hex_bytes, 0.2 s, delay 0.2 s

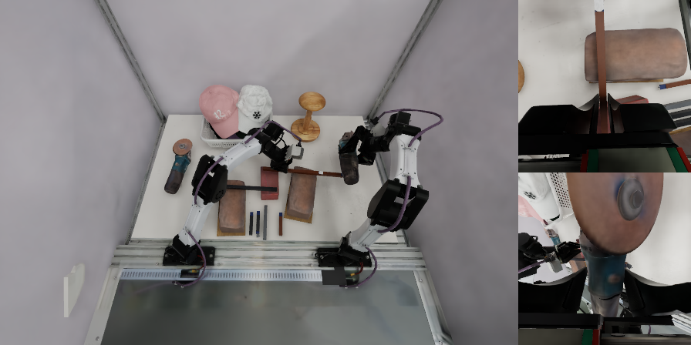R 342 748 522, -47 76 46, 77 60 -20, 70. L 111 867 531, 71 68 -16, -21 -2 -98, 14. Camera 964, -1 86 51, 100 1 0

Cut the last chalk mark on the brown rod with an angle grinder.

6C77508268AD7ED890A84800800800800800800FFF
